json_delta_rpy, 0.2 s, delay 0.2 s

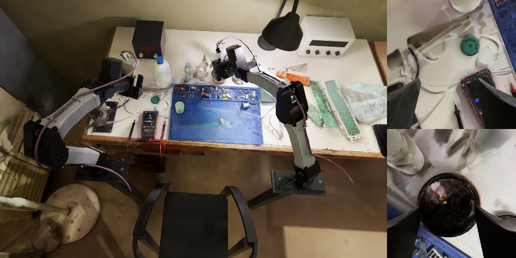R 524 -79 56, 63 42 -65, 55 -83 0, 70. L 326 313 155, 68 -26 -69, -35 -94 1, 72. Camera -238 25 984, 42 2 -91, 6 -100 1

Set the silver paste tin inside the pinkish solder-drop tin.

{"right": {"grip": 0.67}, "left": {"grip": 0.81}}
